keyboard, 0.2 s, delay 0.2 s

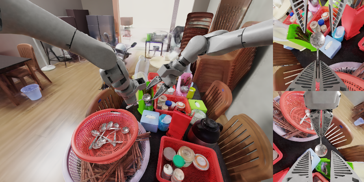R 92 400 534, -54 84 10, -44 -38 81, 64. L -5 454 510, 20 85 49, 44 37 -82, 8. Base. Camera 746, 0 58 81, 100 -1 0

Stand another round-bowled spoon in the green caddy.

R> a1 r1 w1 z2 L> x8
